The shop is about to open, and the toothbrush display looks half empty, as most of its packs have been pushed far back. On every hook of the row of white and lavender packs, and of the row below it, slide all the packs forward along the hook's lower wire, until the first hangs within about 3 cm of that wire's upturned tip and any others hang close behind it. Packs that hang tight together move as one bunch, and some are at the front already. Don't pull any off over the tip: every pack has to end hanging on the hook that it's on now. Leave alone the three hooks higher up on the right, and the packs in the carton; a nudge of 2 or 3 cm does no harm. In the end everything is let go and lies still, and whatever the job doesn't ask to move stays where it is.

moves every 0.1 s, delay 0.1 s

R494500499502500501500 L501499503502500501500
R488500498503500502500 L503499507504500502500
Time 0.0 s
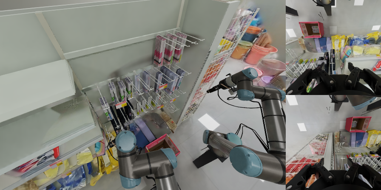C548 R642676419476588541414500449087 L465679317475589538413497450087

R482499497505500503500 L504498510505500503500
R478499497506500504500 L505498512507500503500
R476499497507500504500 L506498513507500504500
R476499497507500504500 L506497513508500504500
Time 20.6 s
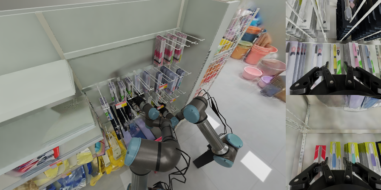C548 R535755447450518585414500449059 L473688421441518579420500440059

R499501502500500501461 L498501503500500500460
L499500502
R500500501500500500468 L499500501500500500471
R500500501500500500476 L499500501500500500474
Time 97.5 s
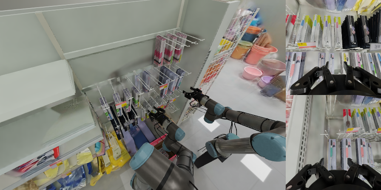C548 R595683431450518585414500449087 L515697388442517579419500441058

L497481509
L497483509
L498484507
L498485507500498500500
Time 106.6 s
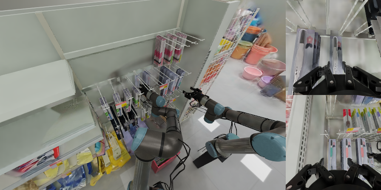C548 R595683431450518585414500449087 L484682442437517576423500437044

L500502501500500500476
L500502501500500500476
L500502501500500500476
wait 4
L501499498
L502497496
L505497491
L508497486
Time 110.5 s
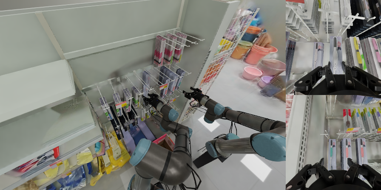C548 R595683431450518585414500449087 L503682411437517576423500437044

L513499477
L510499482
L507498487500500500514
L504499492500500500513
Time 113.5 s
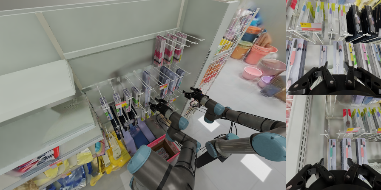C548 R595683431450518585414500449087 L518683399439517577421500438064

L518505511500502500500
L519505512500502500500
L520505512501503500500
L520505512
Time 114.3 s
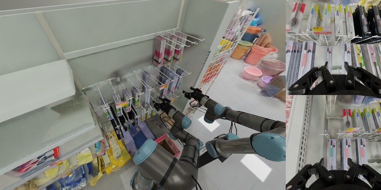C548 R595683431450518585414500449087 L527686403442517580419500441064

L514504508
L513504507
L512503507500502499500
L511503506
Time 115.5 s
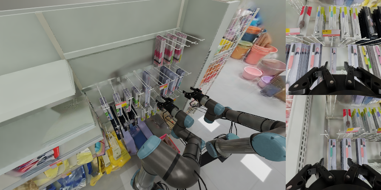C548 R595683431450518585414500449087 L533687407444517581418500443064

L505501503
L505501503500501500500
L504501503
L504501503
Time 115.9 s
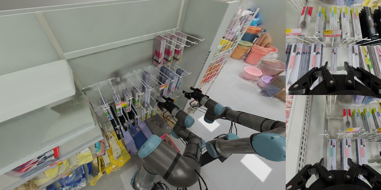C548 R595683431450518585414500449087 L534688408444517581417500444064

L504501503
L505502503
L505502503
L505502503
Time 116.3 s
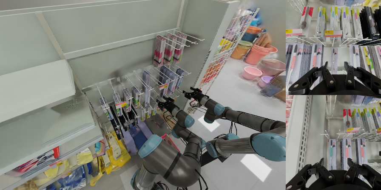C548 R595683431450518585414500449087 L535688408445517582417500444064

L504501503
L503501502
L502501502
L501500502
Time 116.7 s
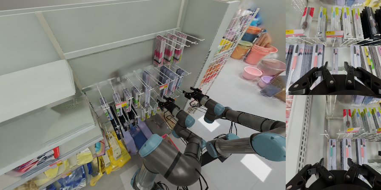C548 R595683431450518585414500449087 L536688408445517582417500444064

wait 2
L497500506
L494501511
L490501515
L488501518
L487500520
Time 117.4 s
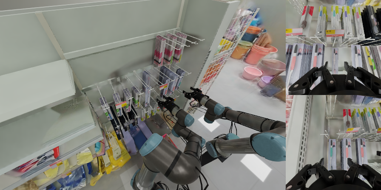C548 R595683431450518585414500449087 L534688412445517582417500444064

L486500520
L486500521
L486500521
L486500521
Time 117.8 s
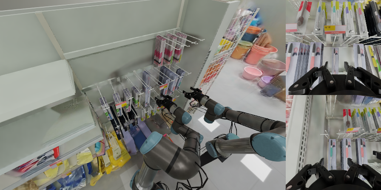C548 R595683431450518585414500449087 L531688416445517582417500444064

L486500521
L485500521
L485500521
L485500521
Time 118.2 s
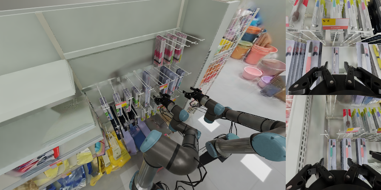C548 R595683431450518585414500449087 L528688421445517582417500444064

L486501521
L486501521
L486501521
L486500521
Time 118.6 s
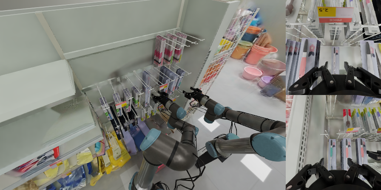C548 R595683431450518585414500449087 L524688426445517582417500444064

L485500521
L485500521
L485500521
L485500521
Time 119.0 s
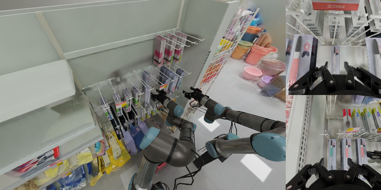C548 R595683431450518585414500449087 L521688430445517582417500444064

L486500521
L486500521
L486501521
L486501521
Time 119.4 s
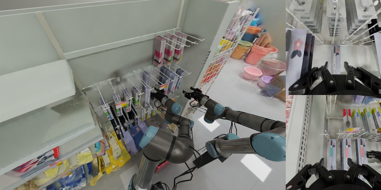C548 R595683431450518585414500449087 L517688435445517582417500444064

L485501521
L486500520
L486500519
L489500516
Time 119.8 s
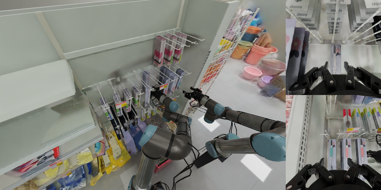C548 R595683431450518585414500449087 L514688440445517582417500444064

L490501515
L490501514
L491501513
L491501513
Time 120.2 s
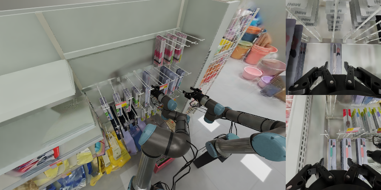C548 R595683431450518585414500449087 L512688444445517582417500444064

L492501512
L493501511
L493501510
L494501509
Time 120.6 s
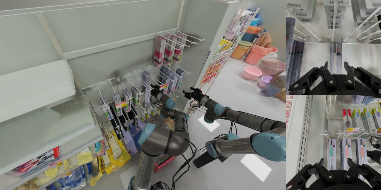C548 R595683431450518585414500449087 L510688446445517582417500444064

L494501508
L495501507
L495501507
L496501506
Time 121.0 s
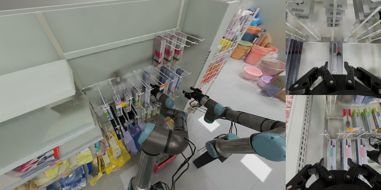C548 R595683431450518585414500449087 L509688448445517582417500444064

L496501506
L496501505
L497501505
L497500505
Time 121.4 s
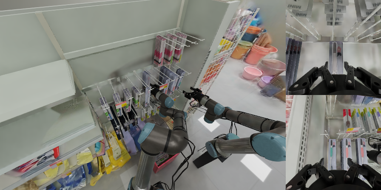C548 R595683431450518585414500449087 L508688449445517582417500444064

L497500504
L497500504
L497501504
L497501504
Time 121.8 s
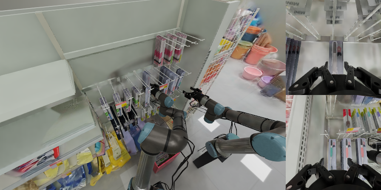C548 R595683431450518585414500449087 L507688450445517582417500444064

L497501504
L498501504
L498501504500501500460
L498501504500501500460
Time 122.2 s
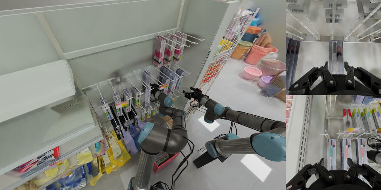C548 R595683431450518585414500449087 L507688451445517582417500444064

L498501503500501500460
L498501502
L499501502500500500467
L499501501500500500471
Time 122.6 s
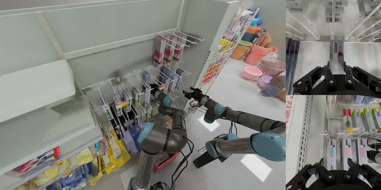C548 R595683431450518585414500449087 L506688451446517582417500445049

L499501501500500500471
L500501501500500500471
hold
L501499499
L502497497
L506497492
L509497487
L512497483
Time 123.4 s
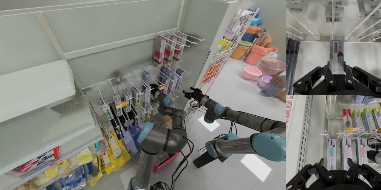C548 R595683431450518585414500449087 L507688450446517582417500445049

L513498481
L514498480
L514499479
L514499479
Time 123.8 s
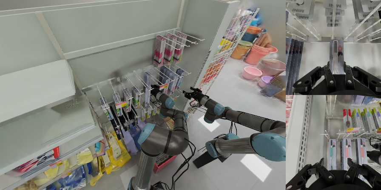C548 R595683431450518585414500449087 L510688446446517582417500445049

L514499480
L514499480
L514499480
L514499479
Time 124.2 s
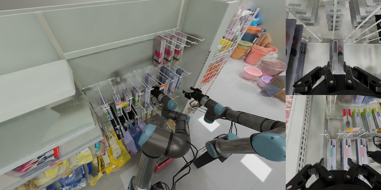C548 R595683431450518585414500449087 L513688441446517582417500445049

L514499479
L514499479
L514499479
L514499479
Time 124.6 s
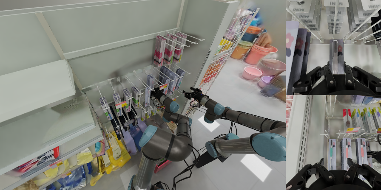C548 R595683431450518585414500449087 L517688437446517582417500445049

L513499480
L513499480
L514499479
L514499479
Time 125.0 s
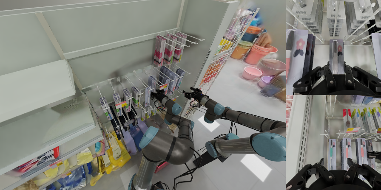C548 R595683431450518585414500449087 L520688431446517582417500445049

L514499479
L514499479
L514499479
L514499479
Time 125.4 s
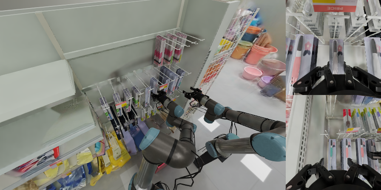C548 R595683431450518585414500449087 L524687426446517582417500445049

L514500480
L510500485500500500515
L507500489500500500515
L504500494500500500515
